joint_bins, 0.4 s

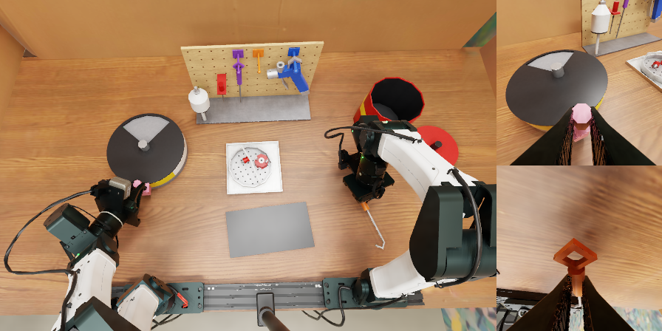R joints 0 103 63 -69 8 -19, 229 -272 58, -31 -13 -94, 34 -94 2, 13. L joints 43 68 16 7 53 41, 269 313 101, 85 -31 -43, -35 -94 -3, 18. Camera 68 26 801, 34 0 -94, -3 -100 -1

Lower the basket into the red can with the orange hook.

150 93 118 143 114 145 0 128 128 128 128 128 128 0
